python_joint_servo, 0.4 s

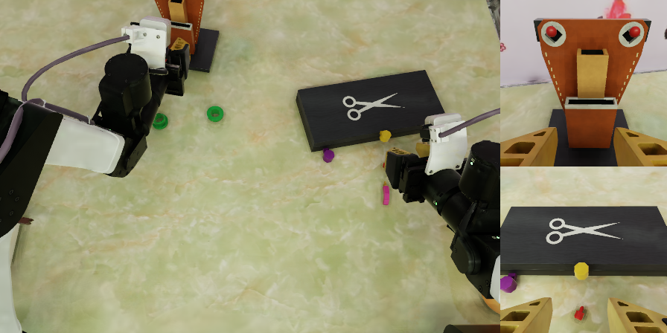R joints 0 64 16 17 -10 -6, 316 -278 89, 84 17 -52, 19 -98 0, 38. L joints -25 123 56 58 -12 -2, 520 118 102, 97 -19 -15, -20 -98 0, 38. Camera 2 3 707, 42 -4 -91, -2 -100 4
right.servo_j([0.001, 1.121, 0.273, 0.299, -0.174, -0.101])
right.gripper.move(0.038)
left.servo_j([-0.431, 2.144, 0.981, 1.017, -0.207, -0.031])
left.gripper.move(0.038)

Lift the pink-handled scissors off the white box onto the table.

right.gripper.move(0.039)
left.servo_j([-0.444, 2.102, 0.963, 1.035, -0.230, -0.031])
